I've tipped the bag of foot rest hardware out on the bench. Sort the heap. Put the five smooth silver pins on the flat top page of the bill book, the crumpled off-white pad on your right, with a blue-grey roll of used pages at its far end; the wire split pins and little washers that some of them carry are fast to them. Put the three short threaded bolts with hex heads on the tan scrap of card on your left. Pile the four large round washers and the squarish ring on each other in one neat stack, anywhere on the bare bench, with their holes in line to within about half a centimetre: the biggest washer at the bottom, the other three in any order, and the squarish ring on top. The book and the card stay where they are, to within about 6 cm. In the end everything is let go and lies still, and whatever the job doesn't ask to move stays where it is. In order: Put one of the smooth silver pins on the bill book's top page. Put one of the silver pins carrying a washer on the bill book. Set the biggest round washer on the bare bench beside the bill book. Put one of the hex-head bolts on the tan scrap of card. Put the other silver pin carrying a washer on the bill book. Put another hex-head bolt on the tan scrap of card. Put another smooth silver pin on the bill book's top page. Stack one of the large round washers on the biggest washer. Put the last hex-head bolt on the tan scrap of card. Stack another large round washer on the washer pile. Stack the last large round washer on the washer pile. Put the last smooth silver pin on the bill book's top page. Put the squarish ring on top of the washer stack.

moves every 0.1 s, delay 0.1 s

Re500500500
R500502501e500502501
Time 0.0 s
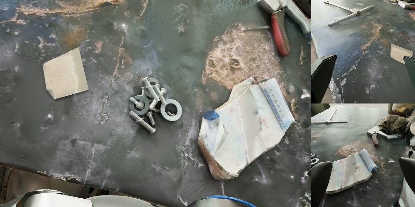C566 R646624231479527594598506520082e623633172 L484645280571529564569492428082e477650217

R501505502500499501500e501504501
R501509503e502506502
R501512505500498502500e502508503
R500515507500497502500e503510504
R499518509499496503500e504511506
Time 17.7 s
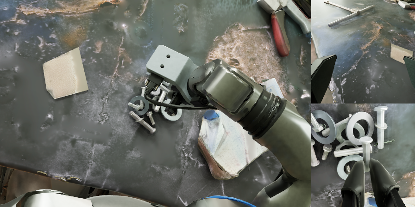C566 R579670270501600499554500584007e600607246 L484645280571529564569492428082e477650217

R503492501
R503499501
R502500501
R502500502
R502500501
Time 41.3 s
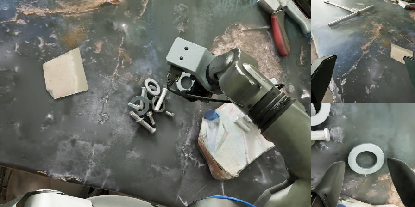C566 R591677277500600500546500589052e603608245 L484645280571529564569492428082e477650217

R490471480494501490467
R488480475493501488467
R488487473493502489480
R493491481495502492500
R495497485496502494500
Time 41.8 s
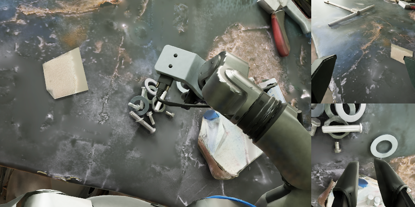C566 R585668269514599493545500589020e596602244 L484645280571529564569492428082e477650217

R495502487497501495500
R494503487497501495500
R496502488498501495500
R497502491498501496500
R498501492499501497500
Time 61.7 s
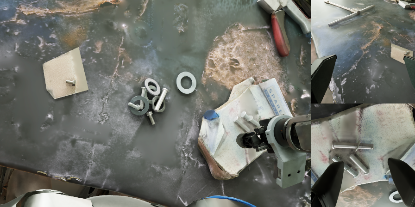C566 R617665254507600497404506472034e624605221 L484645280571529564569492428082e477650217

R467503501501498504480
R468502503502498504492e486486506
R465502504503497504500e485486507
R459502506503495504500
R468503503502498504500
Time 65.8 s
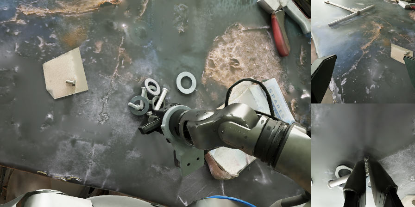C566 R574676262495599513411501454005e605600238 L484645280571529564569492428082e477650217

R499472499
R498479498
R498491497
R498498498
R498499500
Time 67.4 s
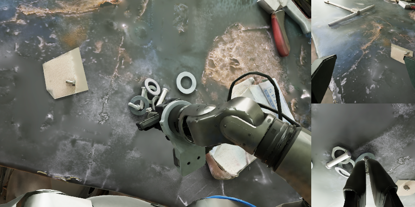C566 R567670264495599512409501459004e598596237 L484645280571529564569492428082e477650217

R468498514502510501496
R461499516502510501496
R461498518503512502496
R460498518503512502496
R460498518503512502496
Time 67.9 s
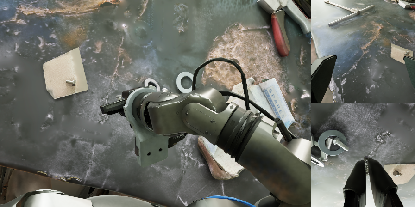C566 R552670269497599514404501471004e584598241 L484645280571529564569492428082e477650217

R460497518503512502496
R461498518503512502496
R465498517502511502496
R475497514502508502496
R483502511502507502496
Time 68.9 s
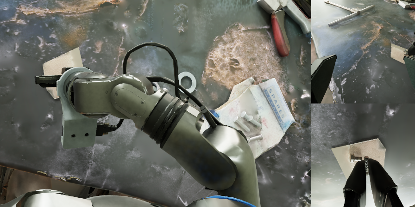C566 R531675275498598517400499491004e567611244 L484645280571529564569492428082e477650217

R497504506503503499496
R497505506502503500496
R498505505
R498505506
R500504505
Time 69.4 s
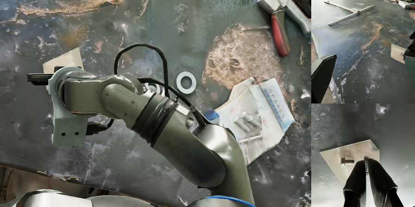C566 R529677276498598519400499494004e566614245 L484645280571529564569492428082e477650217

R501502505
R503501504
R503501504
R503501503
R503501503
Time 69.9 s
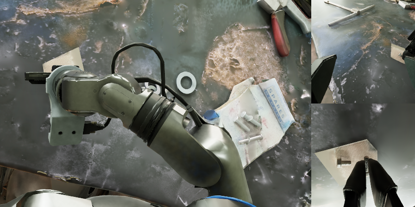C566 R529677277497598519400499494004e565615245 L484645280571529564569492428082e477650217

R503501502
R502500501
R501500501
hold
hold
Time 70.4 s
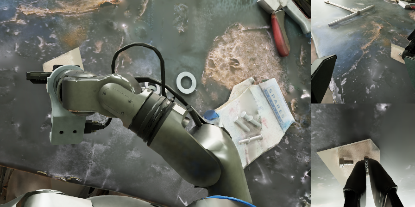C566 R529677277498598520400500494004e565615245 L484645280571529564569492428082e477650217

hold
hold
R500500500500501500514
R500500500500501500510
R500500500500501500507
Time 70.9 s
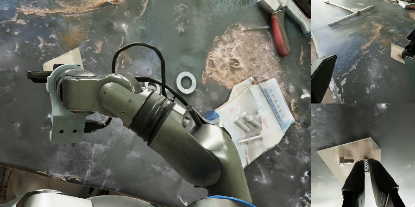C566 R529677277499598520400500495014e566614245 L484645280571529564569492428082e477650217

hold
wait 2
R504487498499495500500
R510475498498491501500
R519471495496484501540
R526477493495479501540
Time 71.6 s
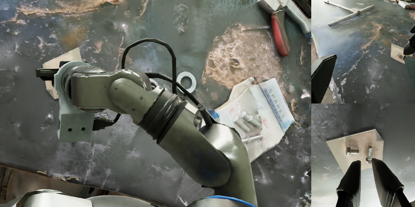C566 R533671278497598519401499488027e570611245 L484645280571529564569492428082e477650217

R533487491495475500531
R536494490495474500511
R538499490494474499500
R539501490494475499500
R539501491495475499500
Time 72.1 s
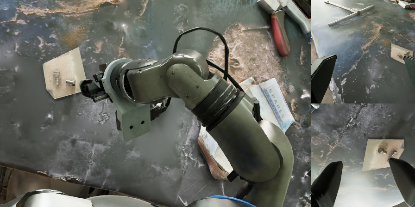C566 R548667276490599509410495456057e583607247 L484645280571529564569492428082e477650217

R539499491496475498500
R538499491496474498500
R538497492496474497500
R525496496498482498500
R523494498500484497500
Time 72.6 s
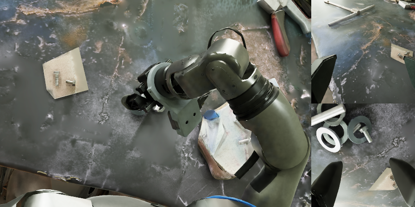C566 R564669273490599496429491430057e596612249 L484645280571529564569492428082e477650217

R521495498500485498500
R526497499500484497500
R515497500501489498500
R512500501501491498500
R509502499500492499500e503487493
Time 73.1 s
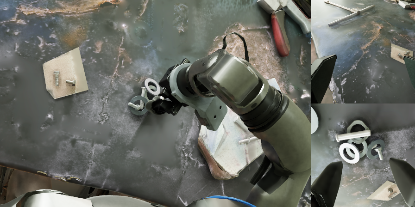C566 R571668272492599492441489420057e600612248 L484645280571529564569492428082e477650217

R511503500500492499500e503485492
R509503498500493499500
R506505496498494500500
R506502498499495500500
R506501500500495499500
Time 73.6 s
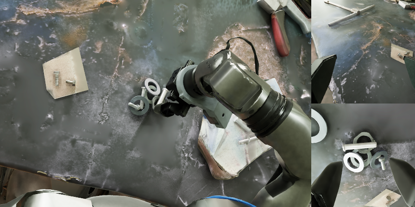C566 R575669272493599490448488415057e602609246 L484645280571529564569492428082e477650217

R506501500501495499500e498489494
R505500500501495499500e496488494
R502500499
R500502498
hold
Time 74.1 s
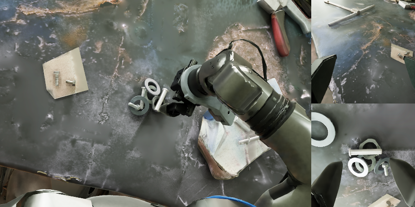C566 R577670272495599491451490413057e602606245 L484645280571529564569492428082e477650217

R498499499
R498499499
R499499499
hold
hold
hold
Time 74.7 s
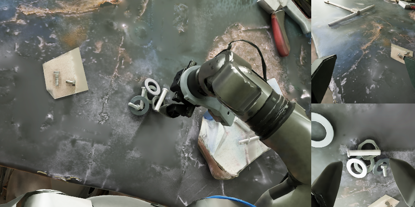C566 R577670272495599490452489413057e602607245 L484645280571529564569492428082e477650217

hold
R499509500
R499520500
R498524499
R497521498
R498511499
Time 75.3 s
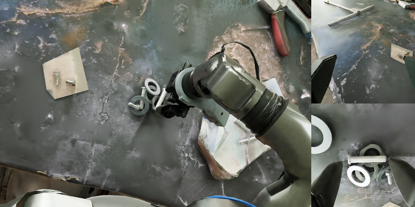C566 R577676272495599491452490413057e602609246 L484645280571529564569492428082e477650217

R498505499
R498500499
R499499499
R499499499499500500460
R499500499499500500460e496496499
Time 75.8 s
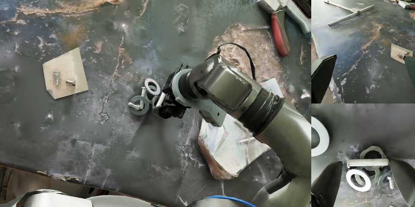C566 R576677272495599491452489413048e602610247 L484645280571529564569492428082e477650217

R500500500500500500460
R500501499499500500460
R500502499499501500460
R500495499
R500489500
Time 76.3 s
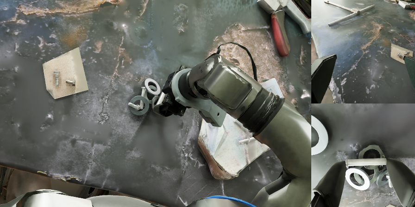C566 R576677272494599491452489413049e602608246 L484645280571529564569492428082e477650217

R500479499
R502472500
R503480501
R504491502
R503499501
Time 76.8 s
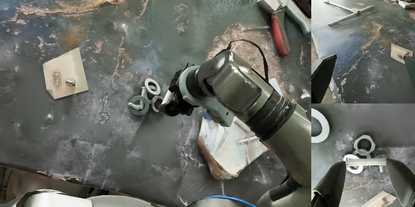C566 R575669271494599490452488413049e601605244 L484645280571529564569492428082e477650217

R503499502
R502499502
R502499502
R502499501
hold
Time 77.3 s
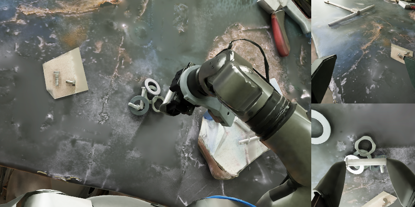C566 R576668272494599490452488413049e601604244 L484645280571529564569492428082e477650217

hold
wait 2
R508494499501508500490
R515487499501516499490
R521488496501522500490
R523493495500523499490
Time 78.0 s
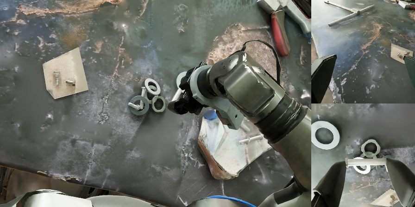C566 R581665272495600494439492421049e604603241 L484645280571529564569492428082e477650217

R527498494500524499490
R526500494500523499490
R527501494500523500490e510494487
R527502494499523500490e507492487
R527503495500524499490
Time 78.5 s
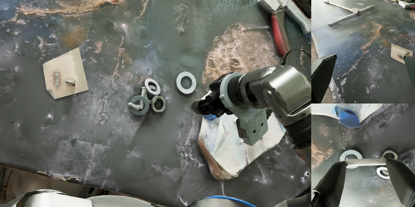C566 R595663271496600499416496446049e610602236 L484645280571529564569492428082e477650217

R528504495499525500490
R527502495500524500490
R527501496500524499490
R527501495499524499490
R527502496499524499490
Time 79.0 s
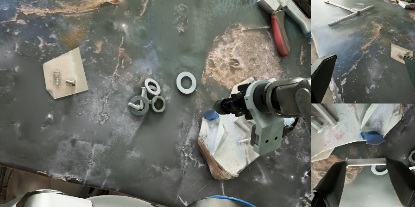C566 R609664269499600501402499479049e614600232 L484645280571529564569492428082e477650217

R528501496499524499490
R528501496499524499490
R528501496499525499490
R529502496500525499490e509508498
R526506497500523498490e511510498
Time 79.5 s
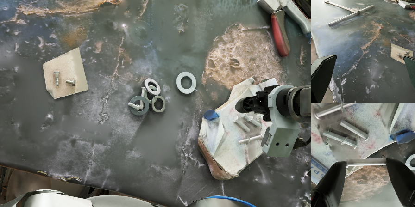C566 R622664267503600500401503515049e616601230 L484645280571529564569492428082e477650217

R520509498500521500490
R513509500499515500490
R510510501500513500490
R506511501500509499490
R502511502500507500490e507509499
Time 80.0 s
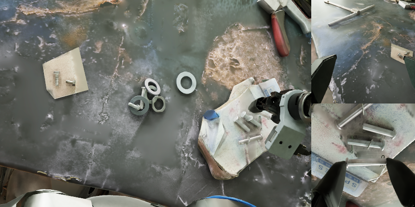C566 R630668265505600499407505537049e619604230 L484645280571529564569492428082e477650217

R501511500499506501490e509510499
R499507502501505501490
R498504504501504500490
R499506503501504501490
R500507502500505501490e506509499
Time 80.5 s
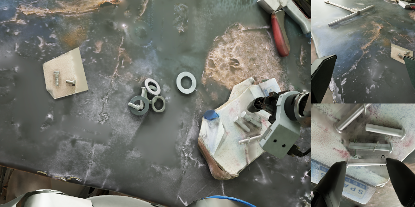C566 R631671265505600498410506543049e621607229 L484645280571529564569492428082e477650217

R499506502500504501490e508510498
R497502504
R495499505
R496500503
R497501502
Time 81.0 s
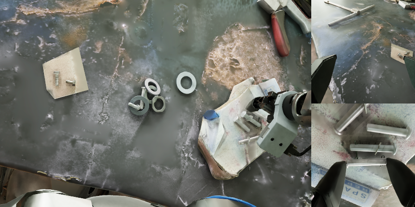C566 R632672265506600497412507546049e623609229 L484645280571529564569492428082e477650217

R496500502
R498500501
hold
hold
hold
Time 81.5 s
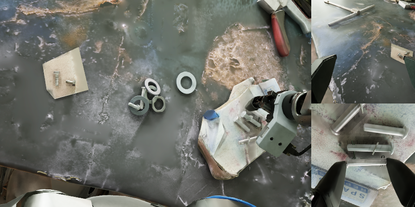C566 R631672265505600498412505547049e623609229 L484645280571529564569492428082e477650217

R500500500500500500514
R500500500500500500509
R500500500500500500508
hold
hold
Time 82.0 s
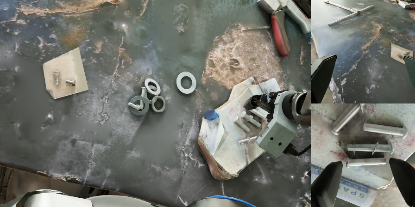C566 R631672265505600498412505547058e622608229 L484645280571529564569492428082e477650217

hold
R491488502499499501500
R483476504498498503500
R471478505497497505489
R464488505496498506489e492495507
R461495505496498506493e494499507
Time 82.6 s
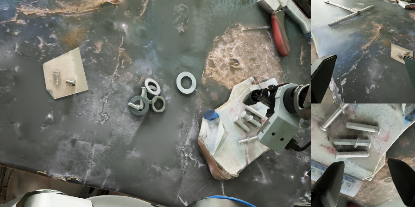C566 R623666267502600495410504543048e619606232 L484645280571529564569492428082e477650217

R457497509497498508500
R456497510497497507500
R457499509497497507500
R459499508497498507500e492504512
R459498508497498507500e493507512
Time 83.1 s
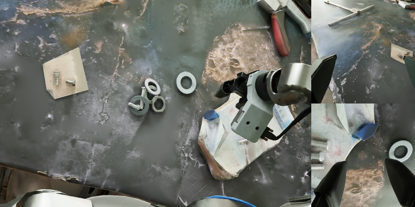C566 R605666270493599490408497540047e614606237 L484645280571529564569492428082e477650217

R457497509497497507500
R456496510497496506500
R459497510498498507500
R463498509498499507500
R474498507499500505500
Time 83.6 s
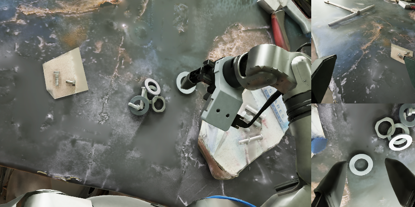C566 R587666273485597484407491536047e608608243 L484645280571529564569492428082e477650217

R479500506499499504500
R482502505499499503500
R483504505499499503500
R486503504
R489502504500500502500
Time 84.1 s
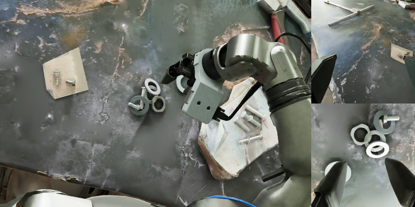C566 R579668275481596481407489534047e604611246 L484645280571529564569492428082e477650217

R491501503
R492501503500500502500
R493500502
R493501502499500502500
R493501502
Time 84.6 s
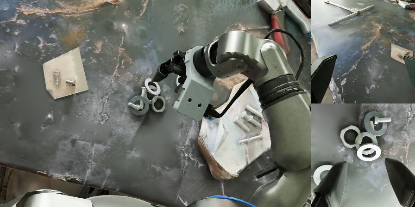C566 R576670275480596480407487534047e602612248 L484645280571529564569492428082e477650217

R495500502
R497498502
R499498501
hold
hold
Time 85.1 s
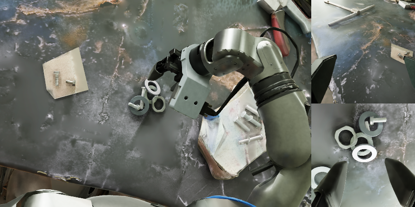C566 R574670276479596479407487534047e601614249 L484645280571529564569492428082e477650217

hold
R498509499
R497519498
R499523498
R501522498
R501513499
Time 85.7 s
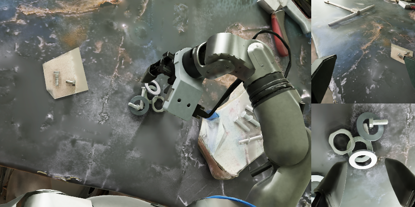C566 R573676275477595479407485534047e601615249 L484645280571529564569492428082e477650217

R502507500
R503502500
R503500500
R503500500500499499460
R503500500500500499460
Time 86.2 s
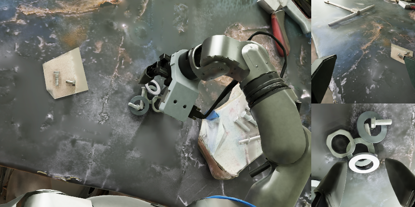C566 R573677275478595479407486534036e601616249 L484645280571529564569492428082e477650217

R502500501501500499464
R501500500500500499465
R502500501500500499465
R502495501
R501489500
